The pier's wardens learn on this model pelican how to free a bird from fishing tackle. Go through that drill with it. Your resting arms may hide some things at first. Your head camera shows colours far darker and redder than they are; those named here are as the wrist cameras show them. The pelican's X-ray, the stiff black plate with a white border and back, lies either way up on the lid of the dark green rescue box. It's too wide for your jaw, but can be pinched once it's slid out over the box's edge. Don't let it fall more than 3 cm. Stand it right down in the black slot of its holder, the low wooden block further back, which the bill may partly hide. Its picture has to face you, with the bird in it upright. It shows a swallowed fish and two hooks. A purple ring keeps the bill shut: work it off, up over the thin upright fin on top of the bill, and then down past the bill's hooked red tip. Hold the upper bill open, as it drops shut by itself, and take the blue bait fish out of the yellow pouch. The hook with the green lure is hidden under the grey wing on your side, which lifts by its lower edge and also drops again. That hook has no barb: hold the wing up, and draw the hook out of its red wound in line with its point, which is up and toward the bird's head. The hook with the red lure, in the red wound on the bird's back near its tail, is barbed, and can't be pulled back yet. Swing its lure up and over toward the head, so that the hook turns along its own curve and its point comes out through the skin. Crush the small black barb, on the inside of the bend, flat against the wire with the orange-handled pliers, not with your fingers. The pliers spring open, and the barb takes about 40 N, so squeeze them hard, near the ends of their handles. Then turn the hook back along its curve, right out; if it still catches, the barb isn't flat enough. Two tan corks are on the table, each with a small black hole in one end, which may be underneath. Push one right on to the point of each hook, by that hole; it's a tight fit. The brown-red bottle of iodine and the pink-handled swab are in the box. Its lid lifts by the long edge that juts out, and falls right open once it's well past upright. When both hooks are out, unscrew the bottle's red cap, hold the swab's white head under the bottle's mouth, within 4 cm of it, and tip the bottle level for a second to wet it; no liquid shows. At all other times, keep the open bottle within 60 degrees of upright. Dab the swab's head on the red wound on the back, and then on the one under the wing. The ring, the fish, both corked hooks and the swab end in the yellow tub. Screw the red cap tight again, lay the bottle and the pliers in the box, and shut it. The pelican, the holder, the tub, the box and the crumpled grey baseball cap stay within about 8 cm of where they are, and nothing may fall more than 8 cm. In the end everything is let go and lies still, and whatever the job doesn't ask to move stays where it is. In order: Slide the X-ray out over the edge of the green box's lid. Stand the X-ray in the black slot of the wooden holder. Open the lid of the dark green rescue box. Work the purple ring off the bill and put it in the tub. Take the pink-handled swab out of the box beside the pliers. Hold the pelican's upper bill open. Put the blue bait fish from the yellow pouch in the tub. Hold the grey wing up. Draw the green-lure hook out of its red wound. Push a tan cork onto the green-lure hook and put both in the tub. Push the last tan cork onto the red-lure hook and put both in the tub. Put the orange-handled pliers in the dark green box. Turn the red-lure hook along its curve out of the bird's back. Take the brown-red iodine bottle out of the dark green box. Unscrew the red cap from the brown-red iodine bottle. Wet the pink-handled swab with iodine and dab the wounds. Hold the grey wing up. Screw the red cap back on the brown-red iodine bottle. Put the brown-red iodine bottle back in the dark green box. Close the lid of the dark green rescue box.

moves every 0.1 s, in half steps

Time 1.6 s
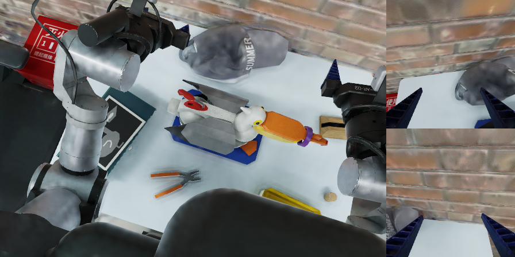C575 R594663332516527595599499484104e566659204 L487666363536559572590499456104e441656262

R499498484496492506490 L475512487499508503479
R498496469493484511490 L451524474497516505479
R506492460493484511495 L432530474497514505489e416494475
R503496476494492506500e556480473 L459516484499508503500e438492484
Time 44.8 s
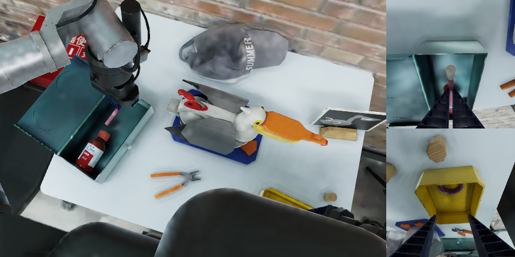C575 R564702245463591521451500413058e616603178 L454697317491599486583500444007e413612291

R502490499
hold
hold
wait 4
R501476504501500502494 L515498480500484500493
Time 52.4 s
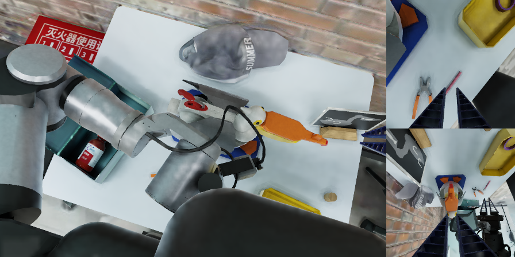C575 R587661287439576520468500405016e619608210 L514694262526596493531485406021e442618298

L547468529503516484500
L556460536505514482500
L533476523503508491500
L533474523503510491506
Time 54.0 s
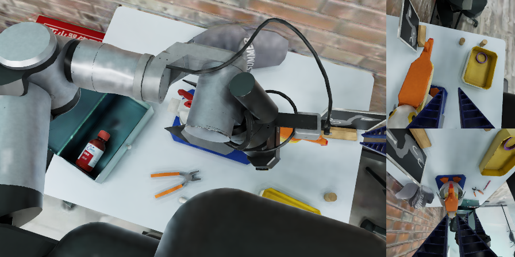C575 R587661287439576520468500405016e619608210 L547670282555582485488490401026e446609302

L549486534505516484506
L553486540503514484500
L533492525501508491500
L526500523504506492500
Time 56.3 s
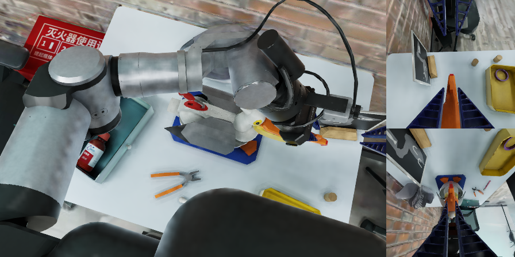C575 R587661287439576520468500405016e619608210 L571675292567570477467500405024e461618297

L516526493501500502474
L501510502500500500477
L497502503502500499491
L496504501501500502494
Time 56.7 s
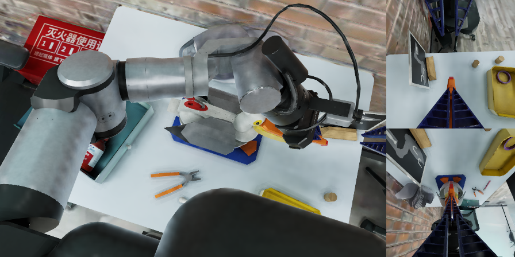C575 R587661287439576520468500405016e619608210 L573677292567570477467500406006e463619296

L497504503501500502494
L497504503501500502494
L495474504
L493446504
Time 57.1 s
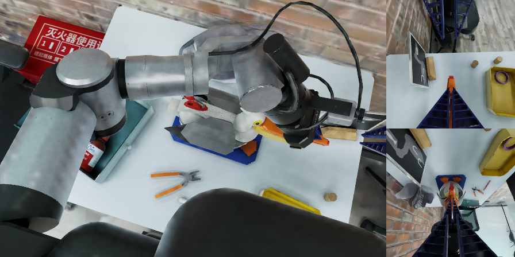C575 R587661287439576520468500405016e619608210 L572674291567571476467499405006e462618297

L486430509
L480432511
L471436514e472480511
L465440516e470484510
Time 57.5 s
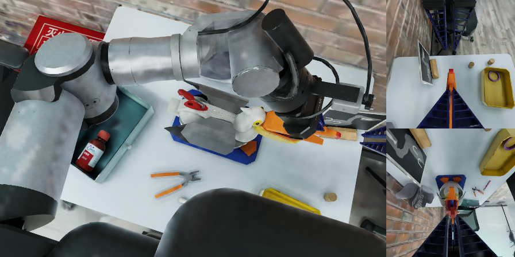C575 R587661287439576520468500405016e619608210 L568660293567571476467500406006e458612300

L459446517
L454450519
R473510509 L451460518
R447518517 L451468518
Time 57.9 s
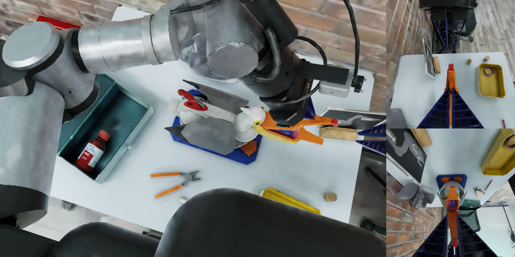C575 R584662289439576521468500405016e619609210 L559650296567570476467500406006e451608302

R447516513 L463480514
R449514512 L482494508
R448514515 L493500504
R449514512 L495502504
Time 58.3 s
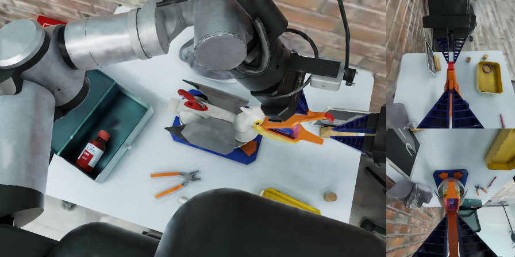C575 R573666292439576520468500405016e617613212 L556648297567570477467500406006e447607302

R473508507 L495502504
R477506506 L495502504
R476506510 L495502504
R473506507 L495502504
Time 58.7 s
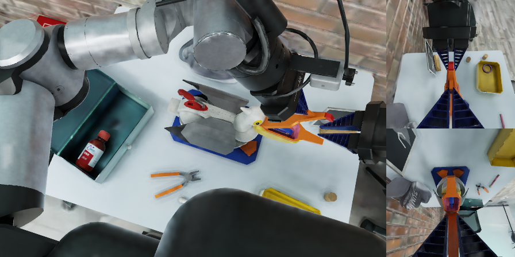C575 R569667293439576520468500405016e617614213 L556648297567570476467500406006e447607302

R479506507 L497504503
R482504504 L499504503
R485502505 L499504503
R487504504 L499504503
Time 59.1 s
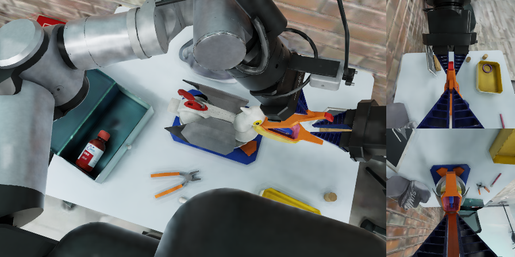C575 R565668295439576520468500405016e616615215 L556648297567570477467500406006e447607302

R487504504 L499504503
R486504502 L499504503
R490502503 L499502503
R494500502 L498502501
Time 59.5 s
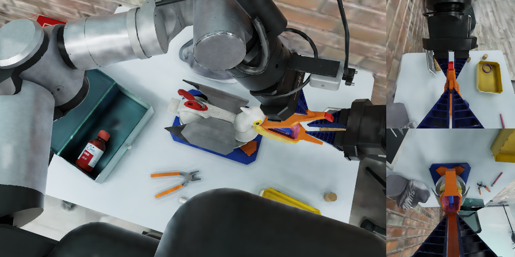C575 R563669295439576520468500405016e615616216 L556648297567570477467500406006e447607302

L498502501
L499502503
L499502503
L498502501
L498502501
L499502503
L499502503
L498502501
L498502501
L499502503
L499502503
L498502501
R481522506 L498502501
R463544514 L499502503
R454550513 L499502503
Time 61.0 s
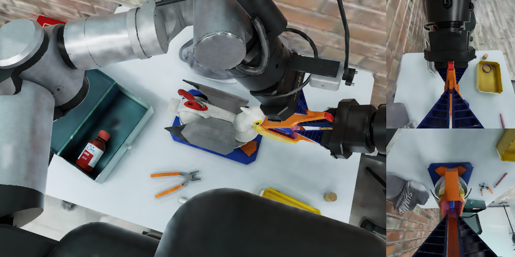C575 R557675297439576520468500405016e613619217 L556648297567570477467500406006e447607302

R470534510 L498502501
R483522506 L498502501
R489518506 L499502503
R489520506 L499502503
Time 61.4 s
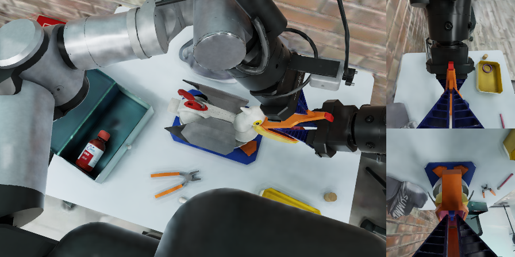C575 R553680299439576520469500405016e611623219 L556648297567570477467500406006e447607302

R495512504500502500483
R500506500500502500484
R501502497500502500490
R503502497497500499490
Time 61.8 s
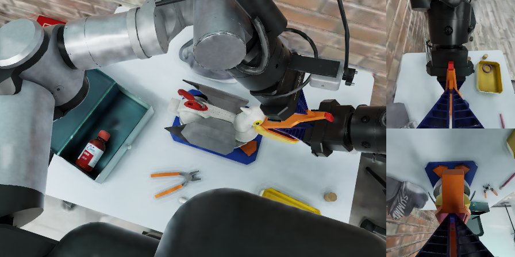C575 R552680299439576521468500405010e611623219 L556648297567570477467500406006e447607302

R503504497497500499490
R515476495
R526450489
R535452484
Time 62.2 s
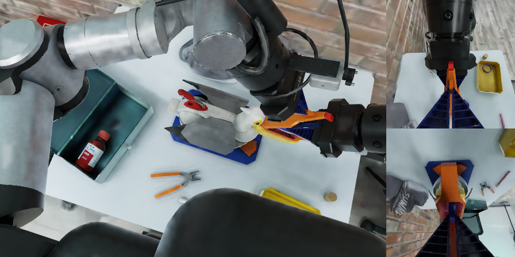C575 R555674297439576520468499405010e613620218 L556648297567570477467500406006e447607302

R536470480
R543488469
R542496467
R537500471
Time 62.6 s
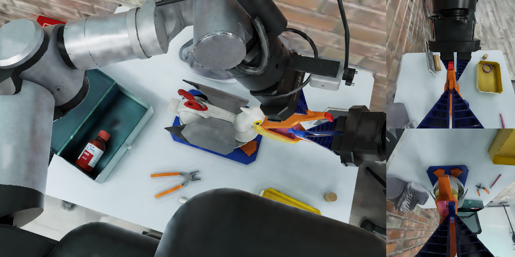C575 R563671292439576521468500405010e616617212 L556648297567570477467500406006e447607302

R522500484
R518500486
R520498485
R522500484
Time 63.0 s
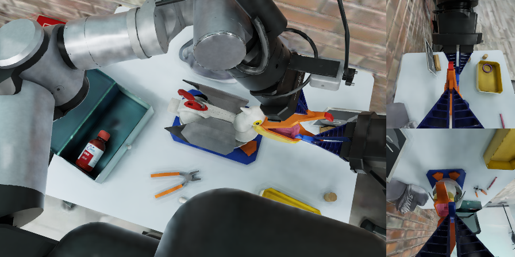C575 R567671289439576520468500405010e617615209 L556648297567570477467500406006e447607302

R517500488
R517500488
R517500488
R518500490
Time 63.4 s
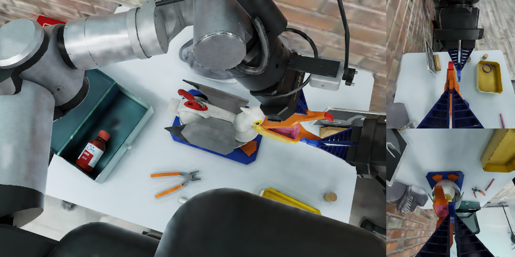C575 R569671287439576520468500405010e617614207 L556648297567570477467500406006e447607302

R516500491
R513500494
R507502496
R506500498
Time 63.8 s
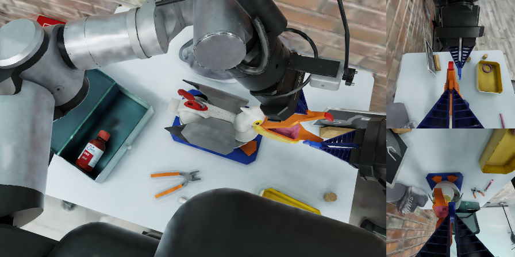C575 R570671286439576520468500405010e618614206 L556648297567570477467500406006e447607302

R504500499
R504500499
R504500499
R504500499
R504500499
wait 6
R496496480510488497490 L521518493
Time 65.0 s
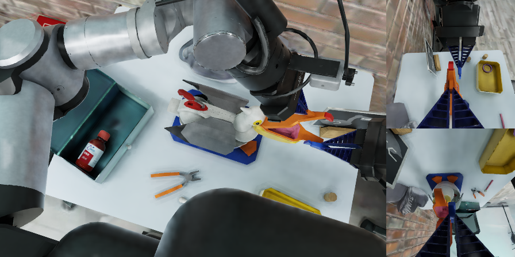C575 R571671286439577520468500405010e618614206 L556648297567571477467500406006e447607302

R491490461520476491490 L542532486
R488502451522474491490 L549544484
R486514450522474491490 L546546485
R485528448520474489490 L540550487
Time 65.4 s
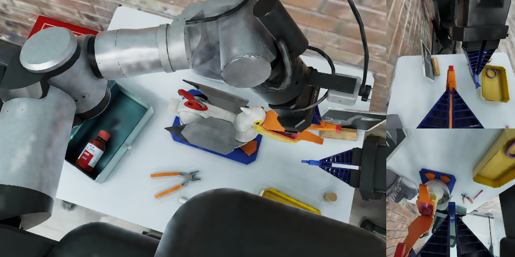C575 R569673275441578522489519402010e618612196 L566657294566571477467500406006e456611300

R484534451520474489490 L536554488
R481540449519474487490 L530558490
R483542449521474487490 L525560492
R481544449521474487490 L518564492e517542480
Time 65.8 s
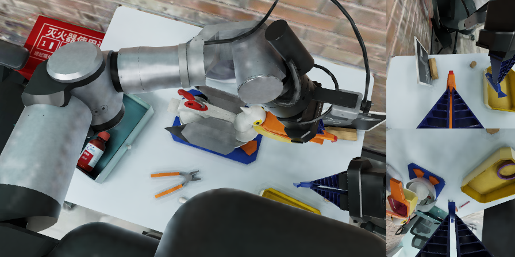C575 R566681265444580523511534407010e617612188 L571669292566571477467500406006e462617297

R480548452519474487490 L513564494e514544479
R476548453519474487490 L507536496497500499518
R474548452519474487490 L503508497499500498518
R474548454517476488490 L505496496499500498513
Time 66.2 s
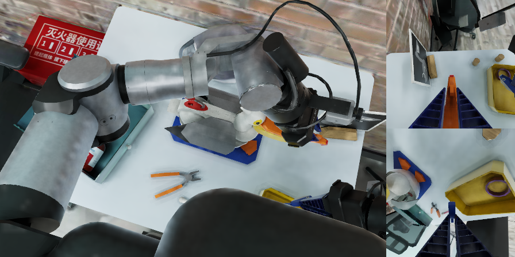C575 R563692256449582525533545417010e615613181 L572676293566571477467500406022e463621295

R477548461513480489490 L506496494
R482556476507490496490 L503476495
R488564489504496499490e474552492 L501456496501500497500
R494568496e473554496 L502446499
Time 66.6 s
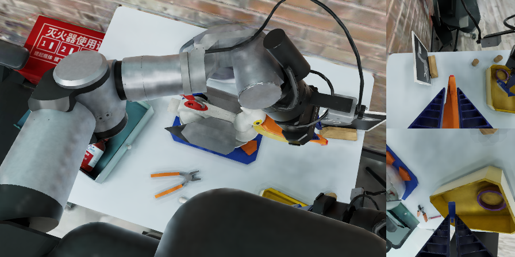C575 R560702252451583526542548423010e611618177 L571673293566572478468500405023e462620296

R495550497 L485456505512498492500
R498534501 L466464513522496489500
R499516503500500500514 L451472512526498489500
R498504501500500500514 L445474512529498486500
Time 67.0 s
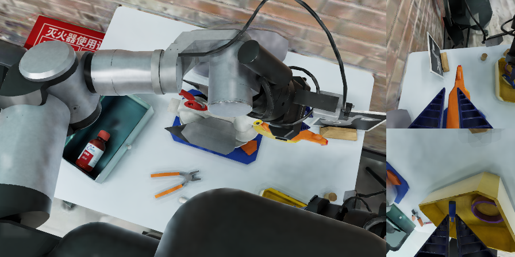C575 R560710251451583525541548422017e609624178 L562665299571570494472520406023e449617299

R499500503500500500510 L463482502518500490500
L461484498516500491500
L449478512525498488500e430516485
L461484504518500490500e444518484
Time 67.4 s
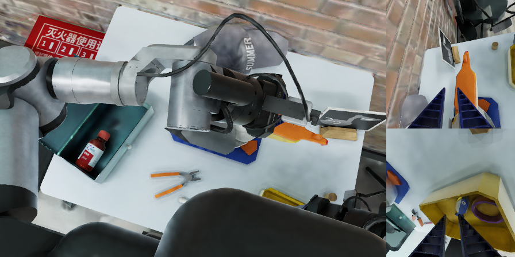C575 R560710251451583525541548422023e609623178 L552663302575566506476537410023e435619297

R498470501 L468484500516500491500
R498440501 L461482509521498487500
R499428503 L456484506519500487500
R485460513513494496500 L447486507521500487500
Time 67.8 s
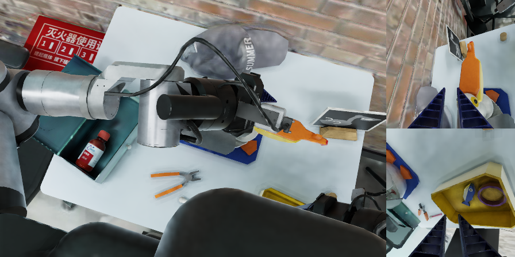C575 R560700252451583526542549423023e612618177 L543661306579558518480552417023e423620292

R474490523522488491500 L440486511527500485500
R473498515517490494500 L456492500518500490500
R473498519517490494500 L455498498516502491500
R470500524522488491500 L444498503523502486500
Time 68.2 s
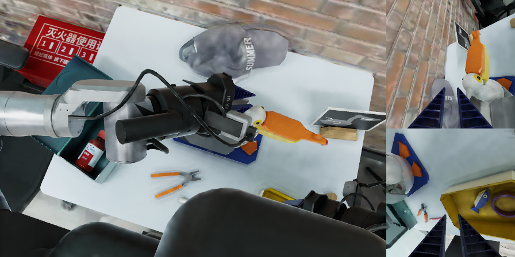C575 R556700257455582534551556435023e610620176 L531660309583548527485568428023e409621283

R471496520520492496500 L449506500518500492500
R474496517518492496493 L456514489516502493500
R473500519518490492493 L449520487522504491500
R468498519518490492500 L444530483518502492500
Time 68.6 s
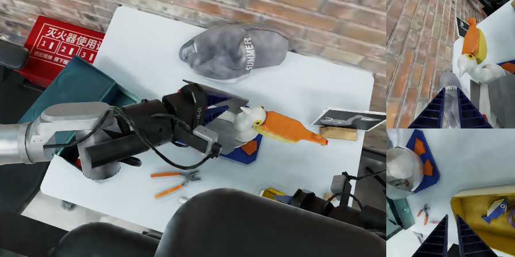C575 R551700261457580543559560447016e607624175 L520664308586538534488579441023e397624269

R471496520519492494500 L447532479517502494500
R471498520519492494500 L448536477518502496500
R470500518518490492500 L450538474518502496500
R480498509511494496500 L471522482510502497500
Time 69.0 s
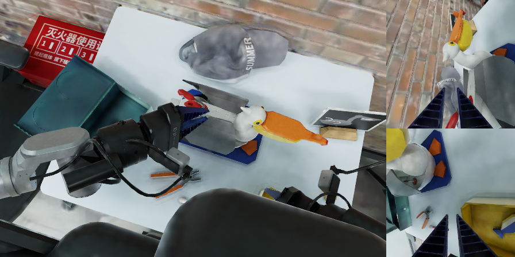C575 R546700265459576550566563458016e604629174 L509671304587532537488587452023e390628251

R480500509511494496495 L471522482508502498500
R476504516516492493495 L462526474515504495500
R468502517518492492500 L448542471514502498500
R480500509511494496500 L468522485508500499500
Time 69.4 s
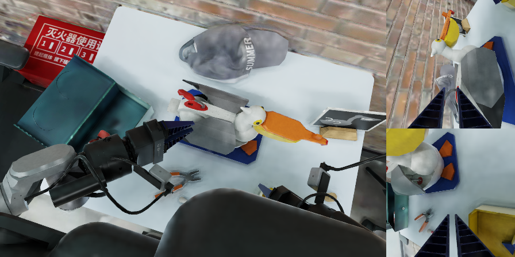C575 R542700268461572557571563469012e599634173 L501678299588528538487591461023e389630237

R477502507510494497500 L472520484508502498500
R478508516516494491500e465528490 L463524472513504496500
R470508516518492490500e458532486 L450542468515502499500
R481506506509496495500 L472522484508502499500
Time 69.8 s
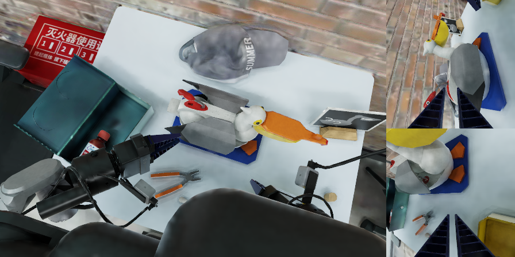C575 R538701271462569562576561479012e594638171 L494685294589525538487595470023e391632225

R482504508509496495500 L482530485
R477508514515494489500 L487540473503500497500
R469510514518494490500 L483556466503500497500
R479506507509496495500 L490532482
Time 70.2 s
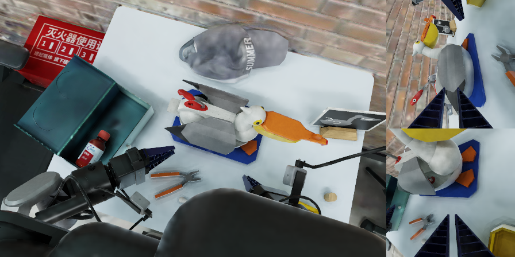C575 R534703274464565567581557488012e587642170 L490694288590523538487595472023e395635220

R474510511512494492495 L497506499
R464512524524490482495 L503490503
R456514521522492484500 L505490503
R463512516519494487500 L504490501
